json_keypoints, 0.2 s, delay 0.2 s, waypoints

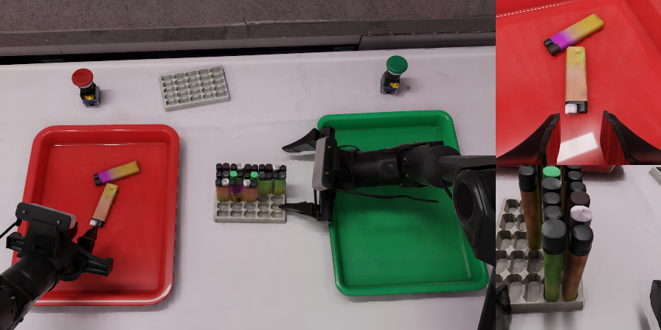R 373 -90 27, 19 83 -52, 98 -15 12, 100. L 286 244 55, 67 -23 -70, -33 -95 0, 30. Camera -2 0 871, 43 -2 -90, -6 -100 0
{"right": {"points": [350.9, -190.3, 89.5, 314.7, -81.6, 19.8, 432.1, -99.0, 34.4]}, "left": {"points": [205.6, 271.8, 139.0, 278.1, 220.4, 54.6, 294.3, 267.7, 54.6]}}

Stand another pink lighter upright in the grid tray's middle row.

{"right": {"points": [350.8, -192.2, 86.9, 313.8, -84.9, 15.5, 431.6, -102.4, 28.7]}, "left": {"points": [212.7, 269.5, 134.6, 284.6, 217.3, 49.6, 301.8, 268.3, 49.9]}}
